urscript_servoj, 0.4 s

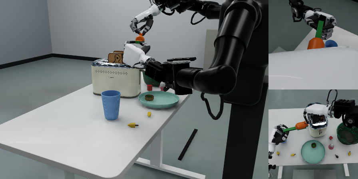R joints 91 -25 20 76 -64 32 -10, 436 52 280, -35 70 -62, 84 53 12, 0, tips -44 130 180, -48 155 199, -49 123 148, -68 130 137, -88 137 128. L joints -5 35 -55 -107 43 20 -23, 399 156 264, 23 -82 52, 94 33 11, 14, tips 36 116 189, 39 168 199, 43 125 148, 65 130 141, 85 134 133. Camera -102 1095 403, 46 -83 -31, -88 -48 0
servoj([1.5877, -0.4328, 0.3545, 1.3204, -1.1201, 0.5654, -0.1772]) # right
rq_move(255) # right
set_thumb([-0.044, 0.130, 0.180]) # right
set_index([-0.048, 0.155, 0.199]) # right
set_middle([-0.049, 0.123, 0.148]) # right
set_ring([-0.068, 0.130, 0.137]) # right
set_little([-0.088, 0.137, 0.128]) # right
servoj([-0.0949, 0.6112, -0.9670, -1.8701, 0.7498, 0.3423, -0.4044]) # left
rq_move(217) # left
set_thumb([0.036, 0.116, 0.189]) # left
set_index([0.039, 0.168, 0.199]) # left
set_middle([0.043, 0.125, 0.148]) # left
set_ring([0.065, 0.130, 0.141]) # left
set_little([0.085, 0.134, 0.133]) # left

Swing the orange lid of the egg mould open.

servoj([1.6309, -0.4072, 0.3727, 1.3124, -1.0723, 0.5886, -0.2316]) # right
set_index([-0.048, 0.156, 0.199]) # right
rq_move(255) # left
